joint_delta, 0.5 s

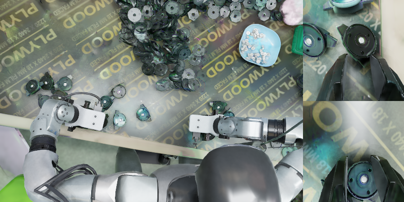R joints -77 -60 98 -34 53 42 3, 154 -82 17, 1 33 -94, 100 -3 0, 27. L joints 2 77 -16 13 -10 -30 -65, 137 250 17, -8 -51 -86, -99 15 0, 28. Camera 130 207 874, 10 -15 -98, 9 -98 16

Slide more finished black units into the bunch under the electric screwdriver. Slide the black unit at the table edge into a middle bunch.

R432458454401610568483500 L572572590497400458436499
